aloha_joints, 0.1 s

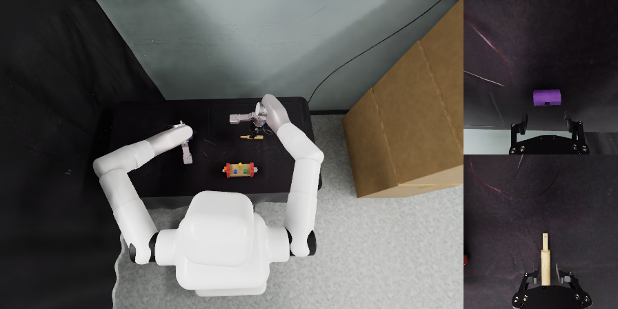R joints 88 17 -119 -43 41 17 60, 557 -163 62, 2 18 -98, 100 -5 1, 33. L joints -92 32 121 -77 35 -15 -47, 563 193 66, 42 6 -90, -15 99 0, 68. Camera 19 -23 1189, 35 -2 -94, -4 -100 1
[-1.603, 0.560, 2.105, -1.350, 0.614, -0.266, -0.816, 0.96, 1.536, 0.300, -2.080, -0.745, 0.718, 0.294, 1.043, 0.47]

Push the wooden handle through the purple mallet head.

[-1.595, 0.562, 2.108, -1.335, 0.619, -0.267, -0.804, 0.97, 1.536, 0.300, -2.080, -0.745, 0.718, 0.294, 1.043, 0.48]
